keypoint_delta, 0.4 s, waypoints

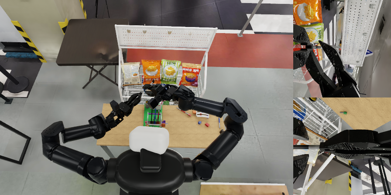R -5 993 641, -60 63 50, -47 -78 41, 30. L -39 995 600, 66 1 75, 75 -15 -65, 15. Camera 1347, 1 86 50, 100 -1 0

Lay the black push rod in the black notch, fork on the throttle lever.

R501500501502504498498497502 L500500500489510510511490490
